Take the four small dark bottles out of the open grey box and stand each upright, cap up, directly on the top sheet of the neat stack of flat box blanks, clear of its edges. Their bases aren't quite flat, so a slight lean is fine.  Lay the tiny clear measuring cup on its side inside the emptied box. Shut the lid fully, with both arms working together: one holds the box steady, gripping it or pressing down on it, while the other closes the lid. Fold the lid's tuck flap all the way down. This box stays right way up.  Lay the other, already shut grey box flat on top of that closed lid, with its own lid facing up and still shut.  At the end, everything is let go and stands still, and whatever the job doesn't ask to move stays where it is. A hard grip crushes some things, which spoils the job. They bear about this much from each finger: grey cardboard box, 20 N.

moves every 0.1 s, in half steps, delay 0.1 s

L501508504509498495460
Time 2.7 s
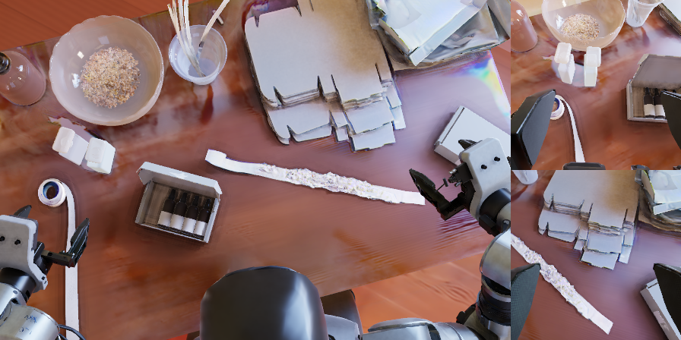C581 R564705289459561567588507547082e580700226 L431709268524558578597494475082e437707207

L503516509520498491460
L506542513536496489460
L505560517546496493475
L515588510532498515488e613550461
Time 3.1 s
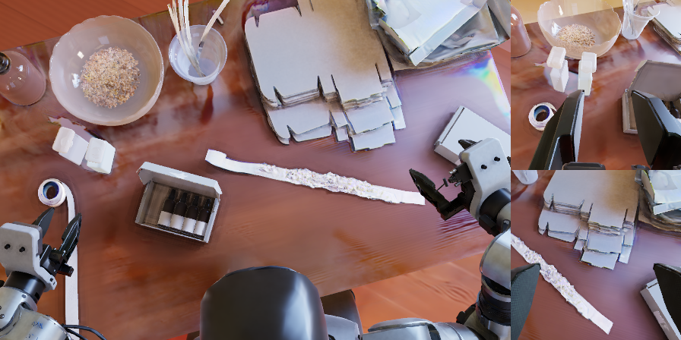C581 R564705289459561567588507547082e580700226 L434717270527540588596488476027e448715205

L520604503512500540500e593520450
L536596500487508547500
L542582501473514544500
L547572495458516534500
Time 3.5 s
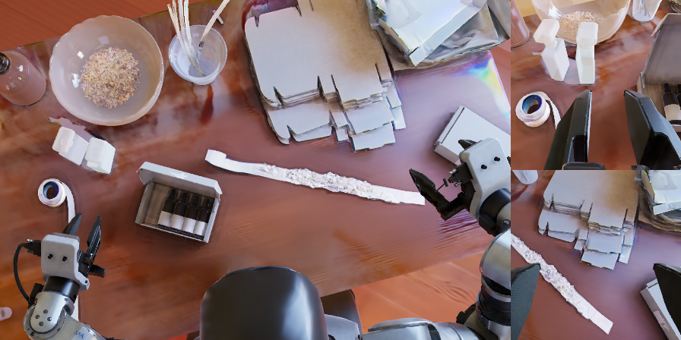C581 R564705289459561567588507547082e580700226 L437735269518548586597508475025e462719199

L556568492452516523500
L566554494448510506500
L572546493446506494500
L576530496455498479500
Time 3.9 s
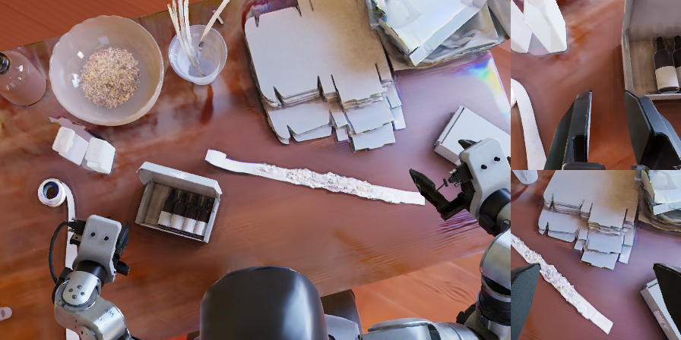C581 R564705289459561567588507547082e580700226 L446745268519570569594508466025e460719199

L575520498460492470500
L559510497472490471500
L543502499481492477500
L523500497492494487500
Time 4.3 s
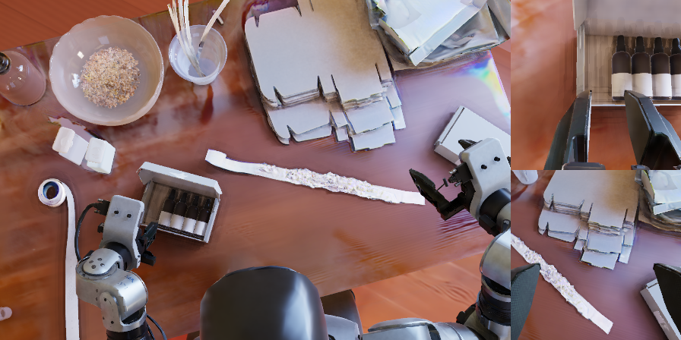C581 R564705289459561567588507547082e580700226 L458748267530580552594484471025e456720208

L510498500497498495500
L504498501
L504496503
L503496505
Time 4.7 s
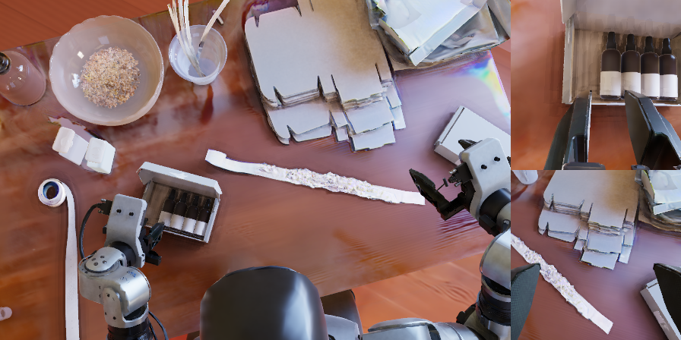C581 R564705289459561567588507547082e580700226 L459749267531581551594481472025e456720209

L502496502
L502496502
hold
hold
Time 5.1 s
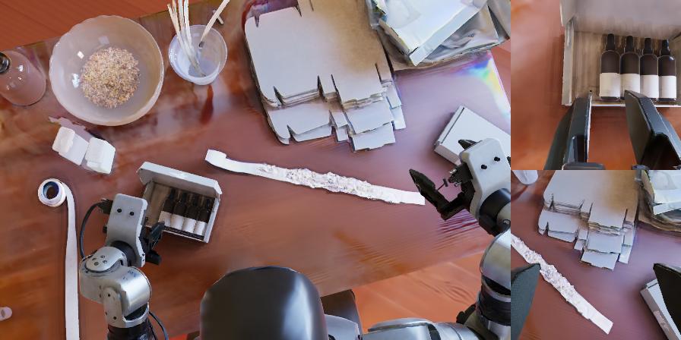C581 R564705289459561567588507547082e580700226 L459748267531580551594482472025e456720209

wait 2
L507514509
L513526520500502500500
L513534522
L511532520500504500500
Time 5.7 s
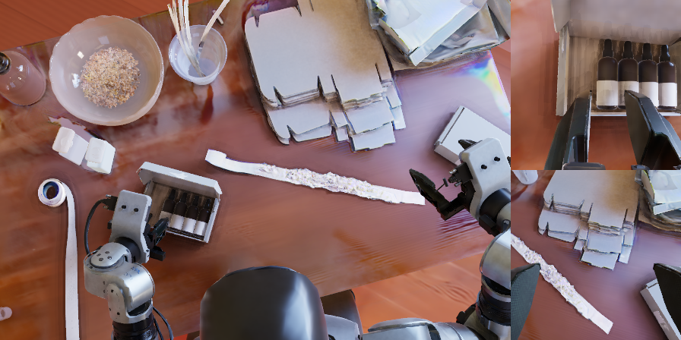C581 R564705289459561567588507547082e580700226 L461751270531580551594482471025e459721210

L508526511
L503520509
L499516506
L497516506
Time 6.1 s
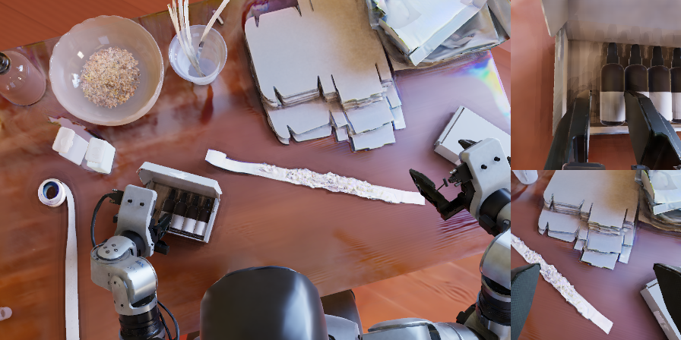C581 R564705289459561567588507547082e580700226 L461755271532580551594482470025e461722211

L495518505500500502500
L497518504501500504500
L501512504
L502506500
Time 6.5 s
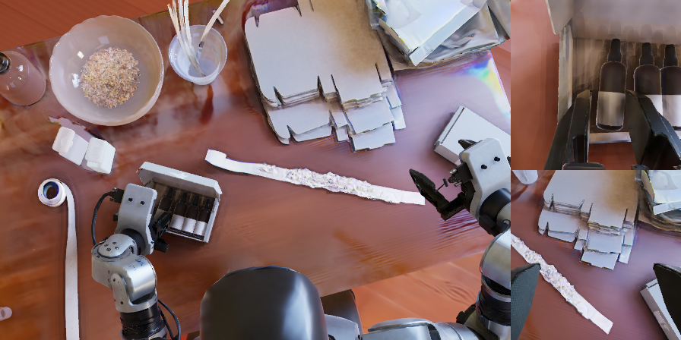C581 R564705289459561567588507547082e580700226 L461757273530580551594484470025e462722211

L500504498498500498485
L500502498498500498485
L502502498498500498490e508502501
L502502498500500498491e510502500
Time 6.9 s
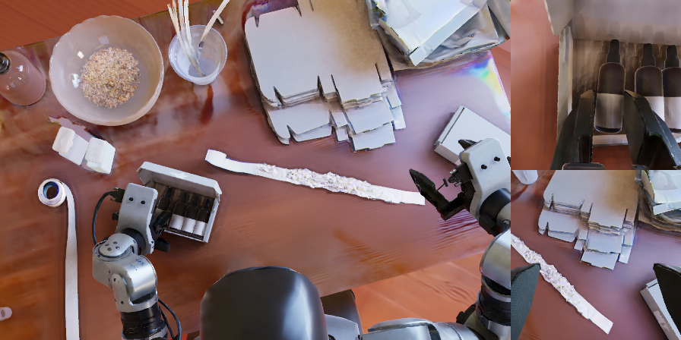C581 R564705289459561567588507547082e580700226 L461757273531580551594484470020e462722211

L500502498500500500491
hold
hold
hold
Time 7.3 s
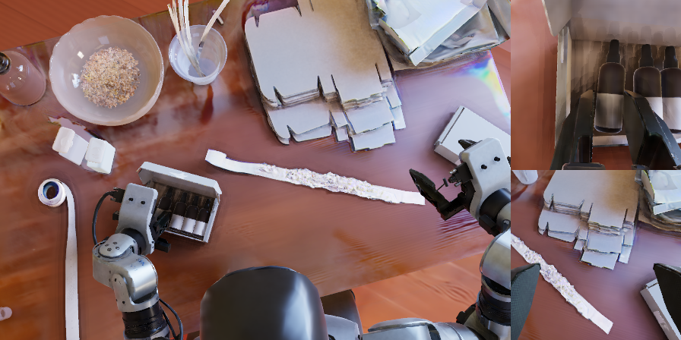C581 R564705289459561567588507547082e580700226 L461757273531580552594484470020e463722211

hold
hold
hold
R492508511500494490460 L500480498
R483516520499486480460 L500460498
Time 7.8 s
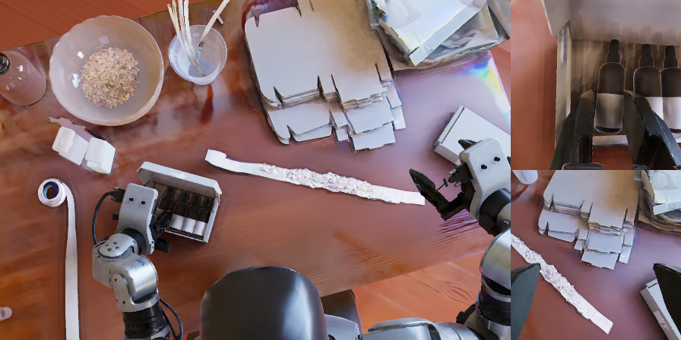C581 R564705289459562567588507548068e580699227 L461757272531580551594483470020e462722211

R466532537498472463467 L499442494
R456542550495462453487 L498434490
R445550554498452449500 L495436481512508502490
R442554550499448451500 L495438479522516503490
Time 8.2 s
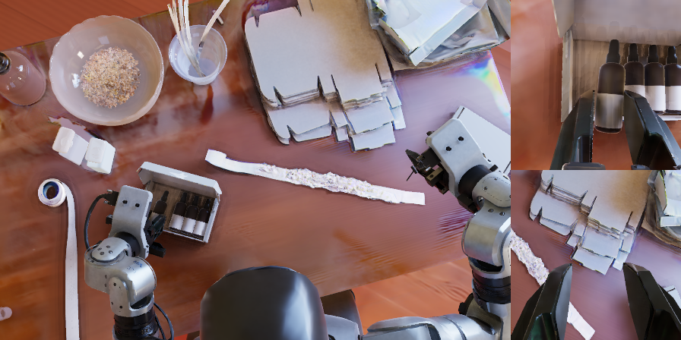C581 R558710296462571560578489562036e581697232 L459749270530581550594484469020e458721211

R437556543504442458500 L500442490534524505490
R433552538508438463500 L501440508543530509490
R428546531516434472500 L507442517549534512490
R425538525521432479500 L509444520550534514490
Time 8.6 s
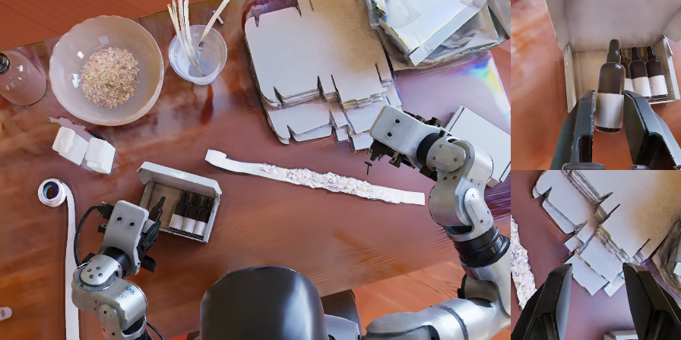C581 R544721303460579547542469586036e579695241 L459740268536571561588496453020e458720204

R417528511529436496500 L517446521552532516490
R410518504535438511500 L521448521552532516490e513494470
R408502490533448534500 L531450523552530516490e510494475
R410490482531456549500 L536450526550530514490
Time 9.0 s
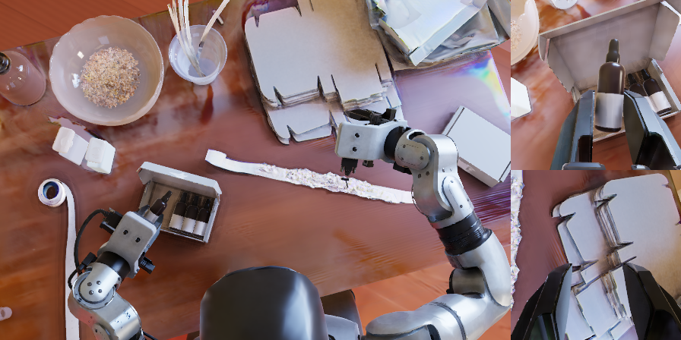C581 R532726303444571543514457589036e577698242 L462733271541557571579516441020e462720199

R415474473516472563500 L546448529553528512490
R424460470507482570500 L550448530552530514490
R434454468493494572500 L560444534552528514490
R442452469485500573500 L567440537550528516490
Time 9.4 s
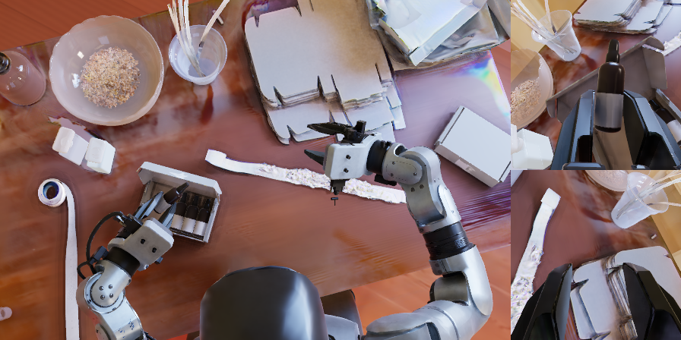C581 R518725297417543536516456589036e572705237 L468726276548540578567541438020e464719198

R452448472475506569500 L574432544550526518490
R457448475469508566500 L579428549550526520490
R459446475464508563500 L583420553546526519490
R461446476460510563500 L585416554543524521490
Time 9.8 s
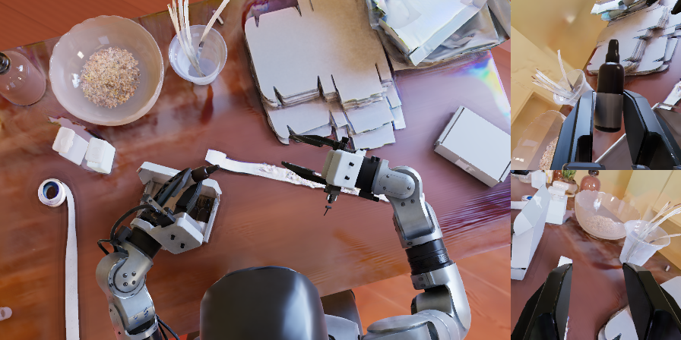C581 R510718292408514536533482593036e567711232 L480714285557522579552565444020e464721204

R465446478458510560500 L566432543532518517490
R467446481456510560500 L548452530520512513490
R468444483455512558500 L526474516509506507490
R470446483455512558500 L513488506506502503490
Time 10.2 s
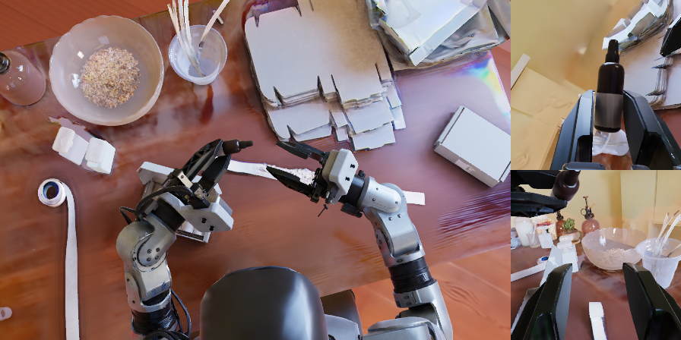C581 R506711289410493544542520589036e561715225 L491703292563514576539579453020e464723216

R470446485455512556500 L506494501
R472446487455514556500 L504492501
R473448490459512552500 L504492499
R475452490466510549500 L504492499
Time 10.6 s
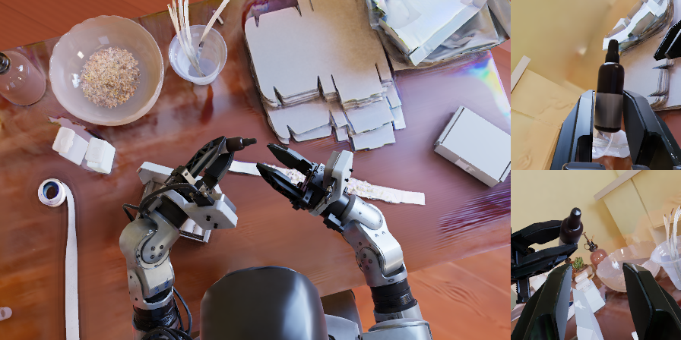C581 R503705289421480558540557572036e554717218 L492703293563515576538580453020e464723217

R479460491476506539500 L504492499
R481466489484504528500 L502494500
R483474489493500517500 L502496500
R485478490498496512500
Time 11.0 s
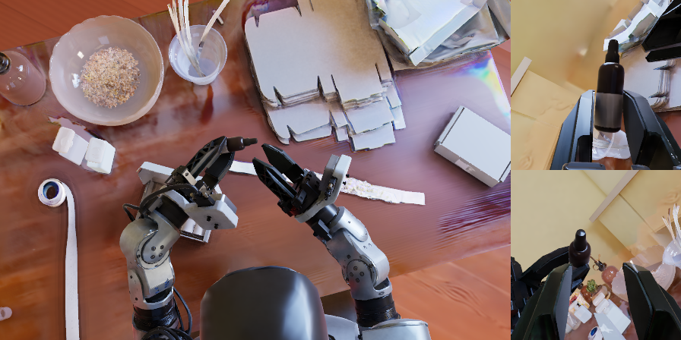C581 R502702289430476568533574559036e548718214 L492702293563514576538580454020e464723217

R487482490501496508500
R489482490503496507500
R489482490503496507500e506500503
R489480492503494507500
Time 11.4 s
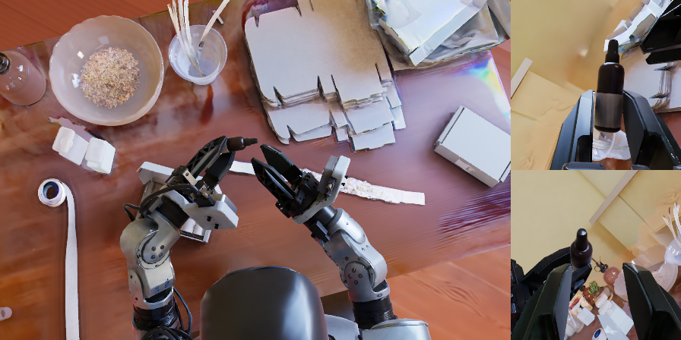C581 R501701289431476568531575558036e548718214 L492702293563514576538580454020e464723217

R491484493501496506500
R494490497
R498498498
hold
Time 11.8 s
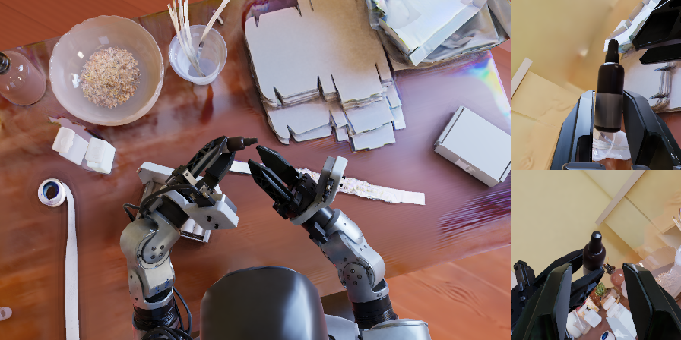C581 R500699288430474567529575559036e548718214 L492702293563514576538580454020e464723217

hold
hold
R508500511501502506500 L513502506
R517498521502504512500 L526504512
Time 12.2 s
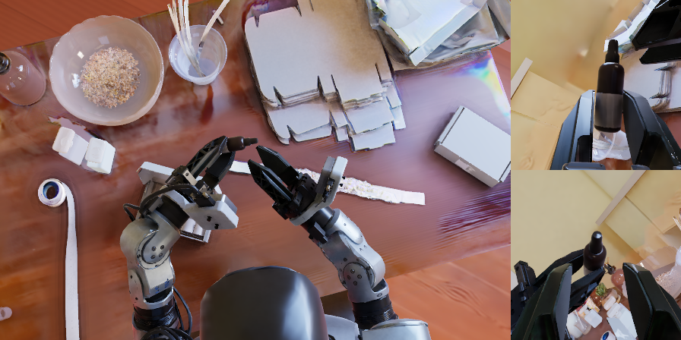C581 R500699288431473566528575560036e548718215 L493702293564513576538580454020e465723218

R522500528502504510500 L534510517
R527502533501504504500 L534514517
R510498530 L522510512
R491494529498502502500 L509508505
